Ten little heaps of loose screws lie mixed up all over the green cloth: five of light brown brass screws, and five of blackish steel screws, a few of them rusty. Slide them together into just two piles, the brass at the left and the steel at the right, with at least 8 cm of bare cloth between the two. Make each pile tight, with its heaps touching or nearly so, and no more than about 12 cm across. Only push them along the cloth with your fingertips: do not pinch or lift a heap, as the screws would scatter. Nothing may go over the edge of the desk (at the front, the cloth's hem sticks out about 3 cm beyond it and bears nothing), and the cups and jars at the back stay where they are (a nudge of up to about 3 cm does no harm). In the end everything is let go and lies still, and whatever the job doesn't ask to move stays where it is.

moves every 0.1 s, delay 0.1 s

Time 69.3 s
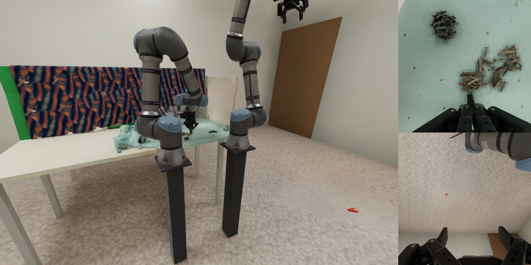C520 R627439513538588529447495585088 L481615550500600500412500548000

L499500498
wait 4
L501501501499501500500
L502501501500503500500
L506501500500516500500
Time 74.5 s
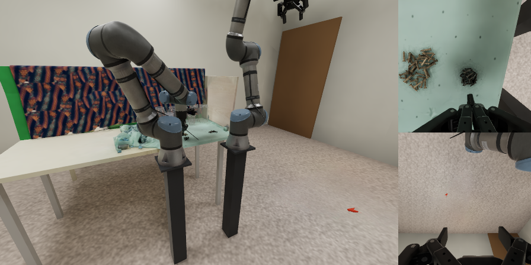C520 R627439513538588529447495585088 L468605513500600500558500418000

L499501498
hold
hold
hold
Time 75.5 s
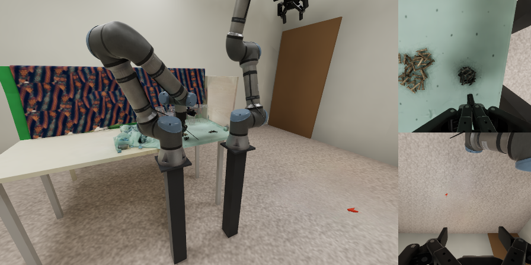C520 R627439513538588529447495585088 L467608513500600500555500417000

L497526501
L498521501
L502513502
L506508504
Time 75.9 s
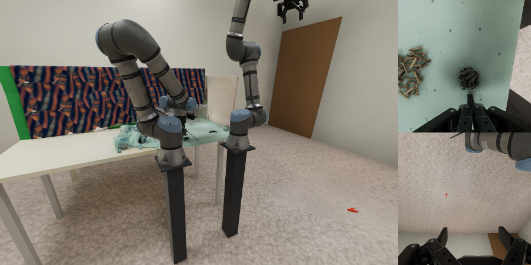C520 R627439513538588529447495585088 L467614513500600500555500416000

L515504510
L523502515
L534500522
L542500528
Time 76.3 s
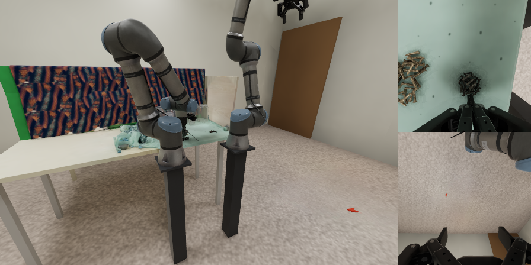C520 R627439513538588529447495585088 L470615515500600500555500416000

L544500529
L544500529
L536500523
L529500518
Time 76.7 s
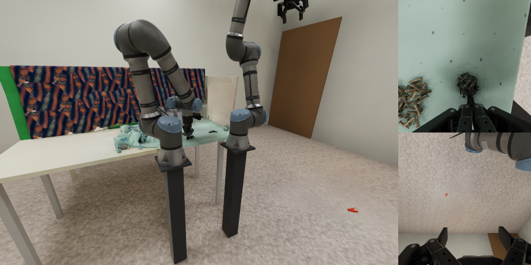C520 R627439513538588529447495585088 L480615522500600500555500416000

L519499512
L512499508
L507499505
L504499503
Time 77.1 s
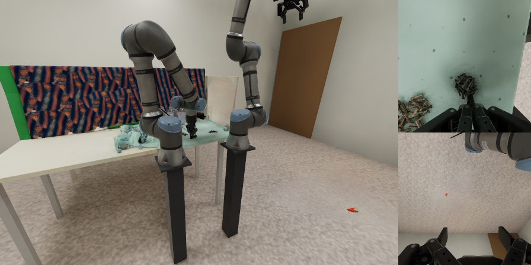C520 R627439513538588529447495585088 L484615525500600500555500416000

L502500502
L502500502
L501500502
hold
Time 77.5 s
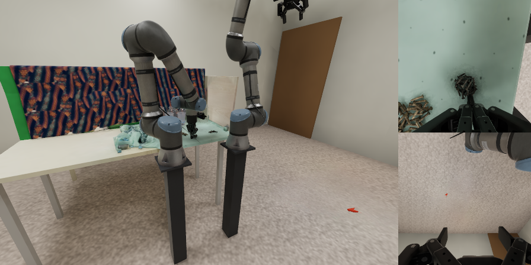C520 R627439513538588529447495585088 L485615525500600500555500416000

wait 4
L495500497
L491499496500501501500
L489499499500503501500
L488500502499505501500
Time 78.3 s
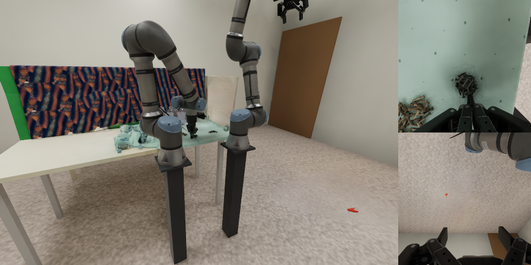C520 R627439513538588529447495585088 L484615525500600501554500416000

L494500505499505500500
L500500506499504500500
L512500510
L521500513
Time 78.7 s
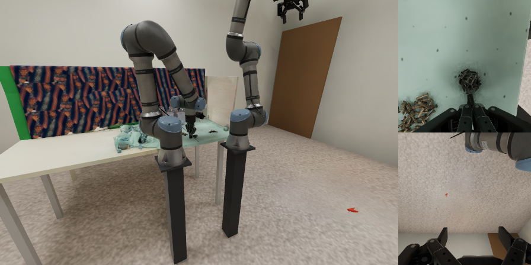C520 R627439513538588529447495585088 L483615526500600500551500414000

L533501519
L541501523
L544501524
L544500524
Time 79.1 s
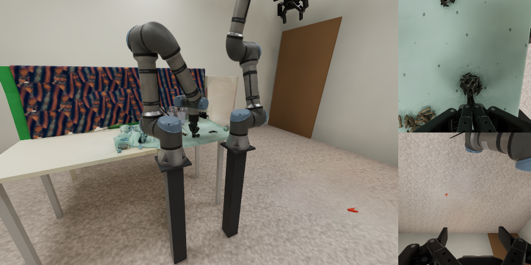C520 R627439513538588529447495585088 L492615532500600500551500414000

L536500520
L528500515
L518500509
L511501505
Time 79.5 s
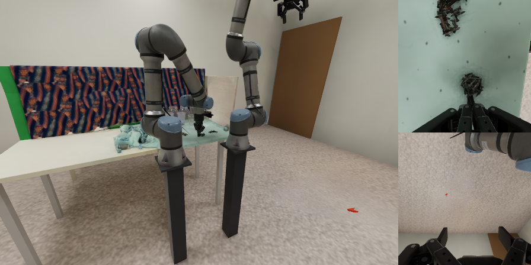C520 R627439513538588529447495585088 L498615536500600500551500414000

L506501502
L503501500
hold
hold
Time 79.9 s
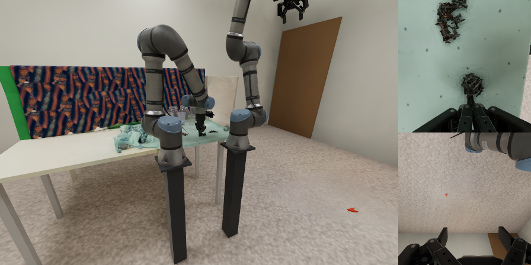C520 R627439513538588529447495585088 L500615536500600500551500414000

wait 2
L498499498
L494499496
L495499494
L496500493500499500500
L501500496
L506500500
L516500507
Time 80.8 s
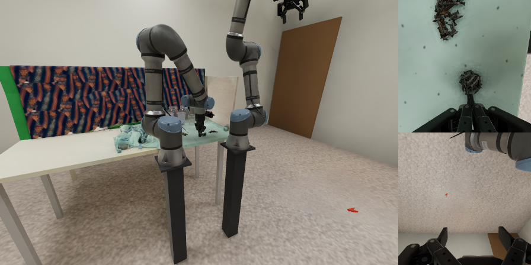C520 R627439513538588529447495585088 L499615535500600499551500414000

L524500513
L535500521
L543500525
L545500527
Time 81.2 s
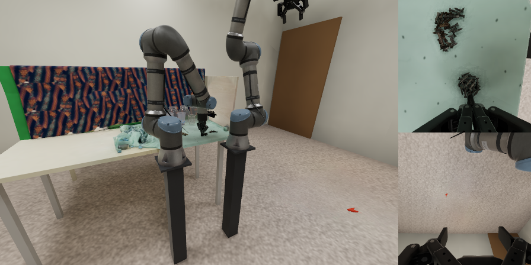C520 R627439513538588529447495585088 L507615540500600500551500414000

L545500527
L537500522
L529500517
L519500511
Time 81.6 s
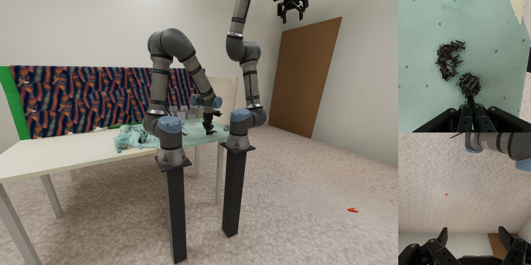C520 R627439513538588529447495585088 L516615545500600500551500414000

L511500506
L506500503
L502500502
hold
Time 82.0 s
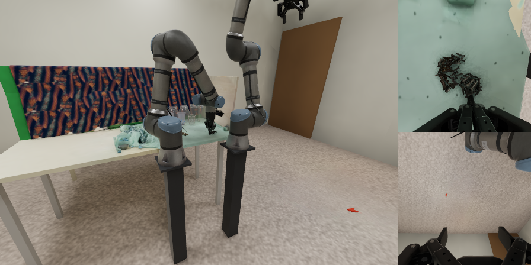C520 R627439513538588529447495585088 L519615546500600500551500414000

hold
hold
hold
L496494498500497500540
L492488495500494500540
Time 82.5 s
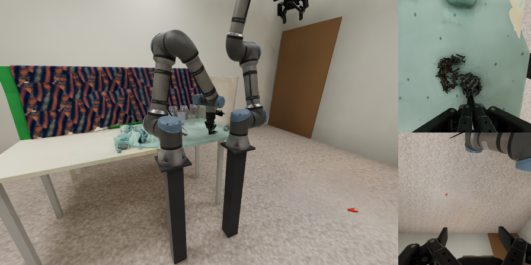C520 R627439513538588529447495585088 L519615546500600500552500414000

L481468488500481500540
L470450480501468500540
L459436473500454500540
L451428468500443500540
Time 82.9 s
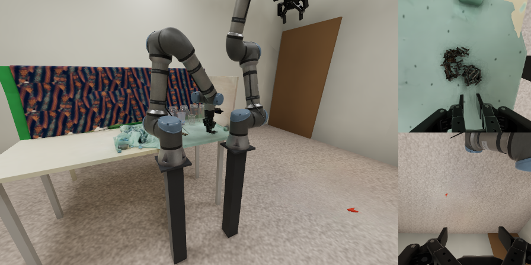C520 R627439513538588529447495585088 L514607543500600500566500425040

L449435467500440500540
L450444467500439500540
L460461473500451500540
L470474479500463500530
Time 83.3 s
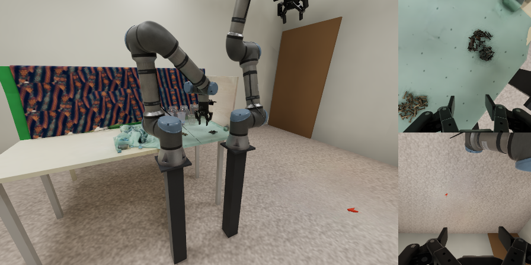C520 R627439513538588529447495585088 L502591536500600500594500465072

L481485486500477500515
L489492492500487500507
L494496495500493500505
L497498497500497500500
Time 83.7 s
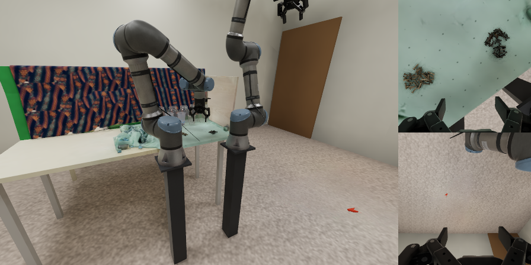C520 R627439513538588529447495585088 L498588533500600500599500483087

L498499498
hold
hold
hold
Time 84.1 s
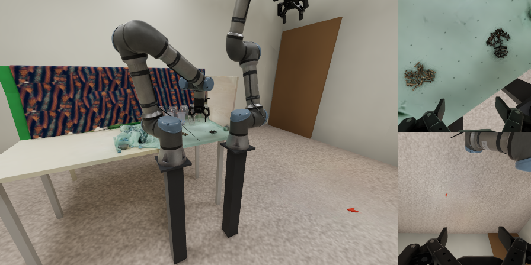C520 R627439513538588529447495585088 L498587532500600500599500484087

hold
hold
hold
hold
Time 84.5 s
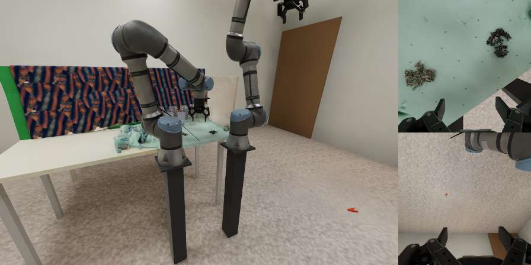C520 R627439513538588529447495585088 L498587532500600500599500484087

hold
hold
hold
hold
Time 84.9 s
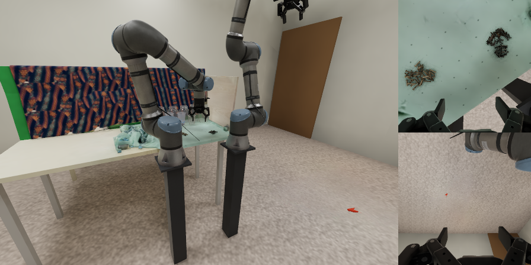C520 R627439513538588529447495585088 L498587532500600500599500484087

hold
hold
hold
hold
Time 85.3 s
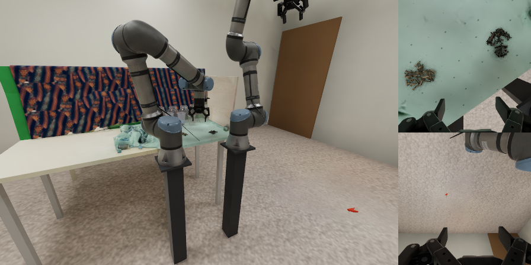C520 R627439513538588529447495585088 L498588532500600500599500484087

done
